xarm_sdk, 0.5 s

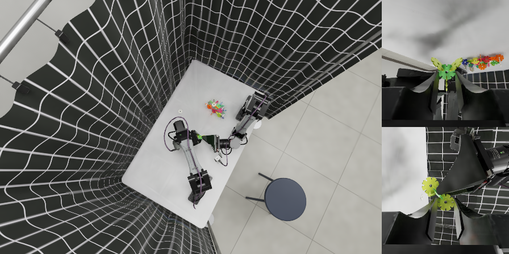R 141 42 137, 84 54 -9, 9 4 100, 30. L 172 56 130, -23 -25 -94, 82 -58 -4, 30. Camera 118 252 1385, 10 -18 -98, -85 -52 1
right.set_servo_cartesian([140.6, 41.7, 137.3, 95.3, -0.8, 122.8])
right.set_gripper_position(291)
left.set_servo_cartesian([172.2, 56.5, 130.3, -177.3, 19.5, 55.6])
left.set_gripper_position(291)

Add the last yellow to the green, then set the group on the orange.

right.set_servo_cartesian([139.0, 41.8, 131.3, 96.2, 0.0, 123.8])
right.set_gripper_position(0)
left.set_servo_cartesian([175.6, 55.1, 132.6, -178.4, 19.6, 55.2])
left.set_gripper_position(429)
